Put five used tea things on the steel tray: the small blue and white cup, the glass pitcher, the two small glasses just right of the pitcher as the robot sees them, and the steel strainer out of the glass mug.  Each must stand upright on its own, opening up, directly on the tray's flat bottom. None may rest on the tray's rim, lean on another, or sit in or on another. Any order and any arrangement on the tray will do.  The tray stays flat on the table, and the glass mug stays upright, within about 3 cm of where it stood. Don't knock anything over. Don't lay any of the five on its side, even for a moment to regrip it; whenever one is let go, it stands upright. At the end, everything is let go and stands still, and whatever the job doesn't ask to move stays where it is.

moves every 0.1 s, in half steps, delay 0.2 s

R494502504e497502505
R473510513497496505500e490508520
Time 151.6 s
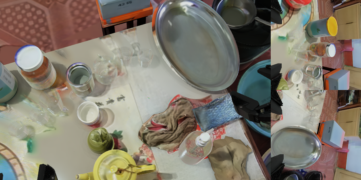C570 R561688324449558563578501563083e608675213 L434691275482561577598502521082e454677156

R443522525494490513500e480516539
R413532535492484516500e471522557
R384536540492480516500e460524574
R354538541490474515500e452522590
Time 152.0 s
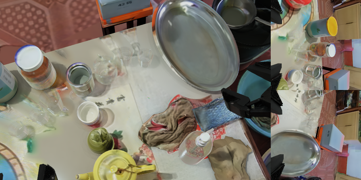C570 R554691328443557559575507566083e605677218 L434691275482561577598502521082e454677156

R332538536489468512500e445516605
R319538530489464508500e441506613
R316536519490460502500e436494618
R322536511495458493500e435482620
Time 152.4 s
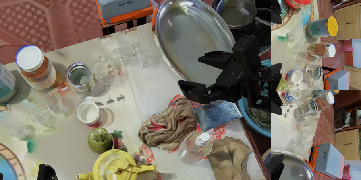C570 R519700336426554540557519580083e594680239 L434691275482561577598502521082e454677156

R340538507498460486500e437470616
R367544502500462478500e441458609
R400546508504466470500e444450602
R430544519507472468500e450444591
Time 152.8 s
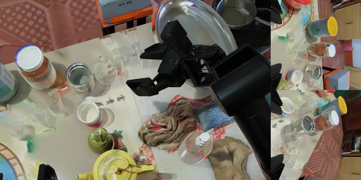C570 R487707338423561517535518592083e582675261 L434691275482561577598502521082e454677156

R461540528510476467500e459444578
R486534536511482470500e466446563
R501528538509488473500e473454549
R510520534508492479500e480464535
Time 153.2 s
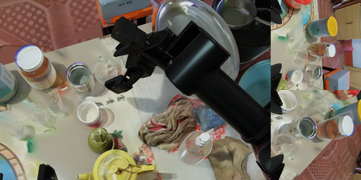C570 R477715342436576509521506598083e573665277 L434691275482561577598502521082e454677156

R507510521506496487500e490478520
R505504507503498495500e496490509
R504502502
hold
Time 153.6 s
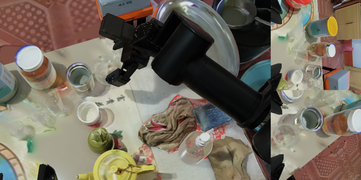C570 R478718347443582510517500598083e570660283 L434691275482561577598502521082e454677156

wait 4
R499516502
R499534502
R493544501
R485544499
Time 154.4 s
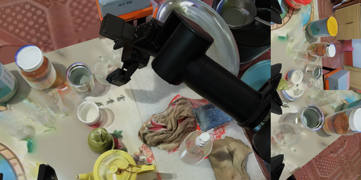C570 R478720348443581510517499599083e569660283 L434691275482561577598502521082e454677156

R477532502
R473522504
R477512506
R480510504e485484512
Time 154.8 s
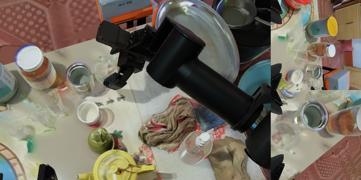C570 R474727348443582510517500599083e565660282 L434691275482561577598502521082e454677156

R489506504e495486511
R500502504
R502502501501502498472
R502502501500502500472
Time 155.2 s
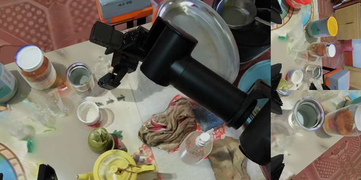C570 R471728348443582510517500599083e562658283 L434691275482561577598502521082e454677156

R498500499500500500476
R499502497500500500487
R499502497498500499487
R499502497498500499487
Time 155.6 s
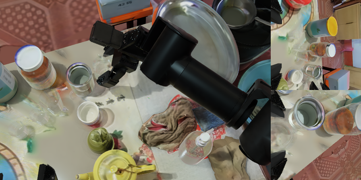C570 R472728349443582511518500598069e562658283 L434691275482561577598502521082e454677156

R504488500
R509474500
R509446504
R504428504
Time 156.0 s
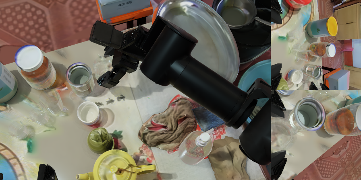C570 R473728348444582510518500598069e563658284 L434691275482561577598502521082e454677156

R502418510
R503420508e521472524
R501448507e516480517
R500478509
